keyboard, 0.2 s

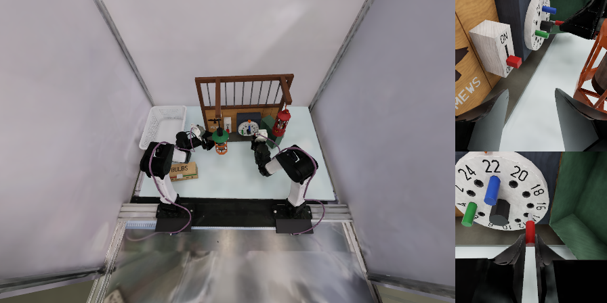R 150 848 592, -3 5 100, 100 0 3, 10. L -93 820 571, 90 -1 44, 44 1 -90, 60. Camera 961, -2 86 50, 100 2 0

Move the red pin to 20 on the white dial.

R> r1 x10
